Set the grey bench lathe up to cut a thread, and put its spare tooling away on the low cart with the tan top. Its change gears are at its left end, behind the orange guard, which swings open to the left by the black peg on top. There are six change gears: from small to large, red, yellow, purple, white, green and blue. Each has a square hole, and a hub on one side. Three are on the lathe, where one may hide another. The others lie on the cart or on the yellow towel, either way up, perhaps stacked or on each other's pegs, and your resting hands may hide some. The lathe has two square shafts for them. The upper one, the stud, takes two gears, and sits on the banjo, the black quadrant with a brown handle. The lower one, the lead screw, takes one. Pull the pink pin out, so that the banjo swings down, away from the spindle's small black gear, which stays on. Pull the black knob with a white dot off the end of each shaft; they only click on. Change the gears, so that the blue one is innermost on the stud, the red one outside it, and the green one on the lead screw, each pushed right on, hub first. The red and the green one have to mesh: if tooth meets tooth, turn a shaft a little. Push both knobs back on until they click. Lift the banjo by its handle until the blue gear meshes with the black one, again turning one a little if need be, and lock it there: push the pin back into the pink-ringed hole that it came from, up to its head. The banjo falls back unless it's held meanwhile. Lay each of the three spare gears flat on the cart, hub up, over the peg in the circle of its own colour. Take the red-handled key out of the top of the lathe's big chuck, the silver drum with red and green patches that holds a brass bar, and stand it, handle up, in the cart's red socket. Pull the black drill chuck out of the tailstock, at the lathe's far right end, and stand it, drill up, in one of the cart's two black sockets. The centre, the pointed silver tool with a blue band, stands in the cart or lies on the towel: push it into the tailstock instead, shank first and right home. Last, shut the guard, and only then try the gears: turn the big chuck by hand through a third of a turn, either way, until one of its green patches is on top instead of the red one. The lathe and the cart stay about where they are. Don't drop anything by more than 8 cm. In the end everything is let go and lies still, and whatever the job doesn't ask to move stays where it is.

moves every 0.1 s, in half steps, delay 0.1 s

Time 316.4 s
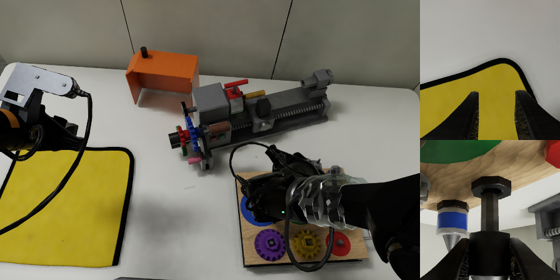C559 R553653325557566549432505573026 L437622331519581556595500468022

R498510502
R498512502
R498516502
R498520502
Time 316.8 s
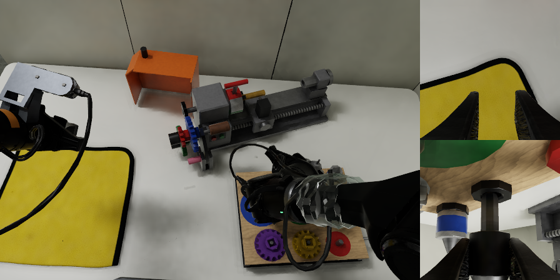C559 R553654325557566549431505573026 L437622331519581556595500468022

R498518502
R500520502
R500520500
R500520500
